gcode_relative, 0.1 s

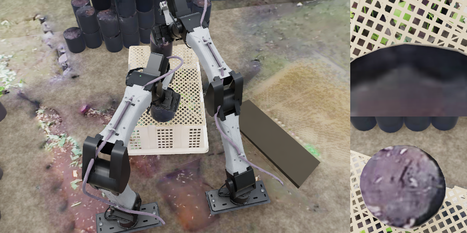R 578 -66 318, 71 15 -69, 21 -98 0, 88. L 313 11 262, 40 -24 -88, -50 -86 1, 73. Camera -304 95 1084, 55 -12 -83, -21 -98 0

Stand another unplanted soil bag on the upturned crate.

T1 G91 G1 X0.0 Y0.0 Z0.0 A0.0 B0.0 C0.0 S88.6
T2 G91 G1 X0.5 Y-1.1 Z-2.6 A0.0 B0.0 C0.0 S66.5
